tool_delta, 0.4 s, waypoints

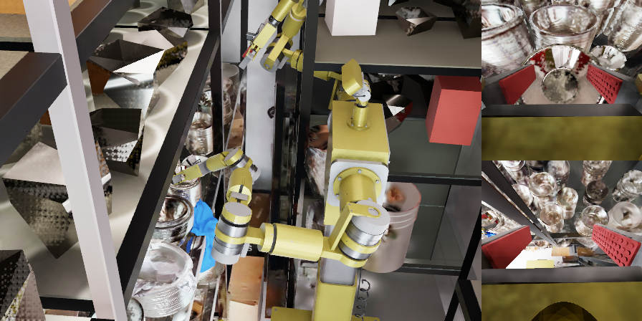R 7 865 1926, -55 83 7, 14 1 99, 83. L -206 1123 1548, -53 62 57, 74 1 68, 76. Camera 1263, 0 56 83, 100 0 0

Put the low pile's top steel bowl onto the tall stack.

R500500500 L498499502500500500507
